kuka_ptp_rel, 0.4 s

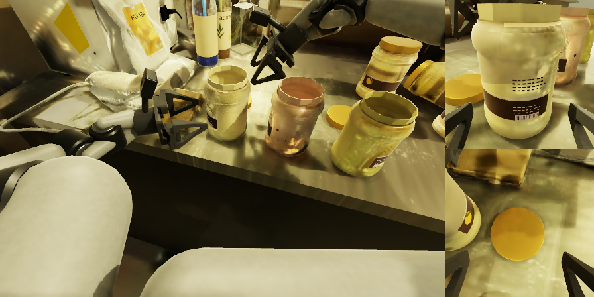R joints -72 33 -56 -79 36 26 -63, 593 -15 101, 5 67 -74, 100 -7 0, 89. L joints 1 84 -12 -129 65 -18 -46, 461 123 66, 28 -96 -3, -96 -28 1, 90. Torso joints 560. Base. Camera 63 59 377, 68 1 -73, 1 -100 0

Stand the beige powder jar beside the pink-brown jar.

R: PTP_REL {A1 -0.31, A2 0.05, A3 0.21, A4 0.00, A5 0.09, A6 0.20, A7 -0.32}
R: GRIP(90.0)
L: PTP_REL {A1 0.02, A2 -0.20, A3 0.34, A4 0.48, A5 0.11, A6 -0.01, A7 -1.04}
L: GRIP(89.7)
